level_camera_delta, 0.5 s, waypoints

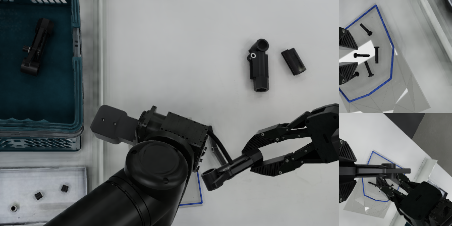R 333 727 146, -61 77 -17, -49 -19 85, 30. L 209 827 118, 22 97 -9, 38 0 92, 20. Camera 846, 23 93 28, 97 -24 0

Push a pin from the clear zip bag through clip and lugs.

R500500500500500500470 L502500500500500500480
